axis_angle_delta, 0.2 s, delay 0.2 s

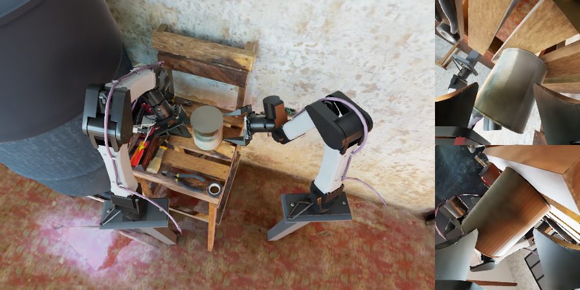R 282 -12 75, 26 89 -39, -73 -8 -67, 87. L 271 134 86, -37 -39 -84, 89 9 -44, 87. Camera -196 39 868, 45 -2 -89, -4 -100 0

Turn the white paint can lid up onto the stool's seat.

right position: 1.2 0.6 0.5; rotation: -0.03 -0.59 -0.81 1.9
left position: 0.8 -1.1 0.3; rotation: -0.25 -0.90 -0.35 1.6
